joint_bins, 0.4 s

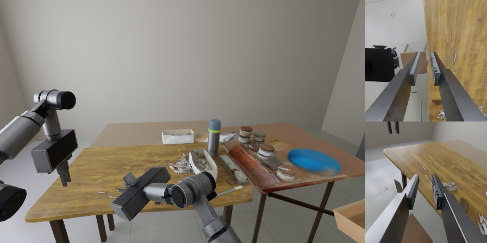R joints 151 -122 -108 -57 11 60 -23, 613 200 172, 61 65 -46, 78 -59 21, 19. L joints -166 -85 110 -46 -23 118 -106, 653 422 164, 1 0 -100, 100 6 1, 16. Torso joints 561. Base. Camera 128 1 588, 94 0 -34, 0 -100 1

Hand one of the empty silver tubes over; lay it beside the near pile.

128 128 128 128 128 128 128 52 128 128 128 128 128 128 128 41 128 143 125 126
